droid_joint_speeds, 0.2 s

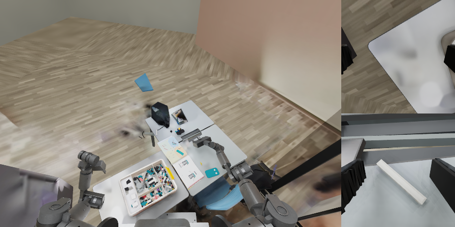R joints 152 -70 -129 -9 70 32 -44, 817 -302 37, 62 33 -71, 45 -89 -1, 64. L joints 55 72 -86 -106 -14 142 -22, 419 539 212, 1 0 -100, 2 -100 0, 96. Camera -51 -19 1431, 66 -1 -75, -1 -100 1

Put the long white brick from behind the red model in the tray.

[0.03, -0.18, 0.38, 0.51, -0.02, -0.27, -0.49, 0.34, 0.00, 0.00, 0.00, 0.00, 0.00, 0.00, 0.00, 0.00]
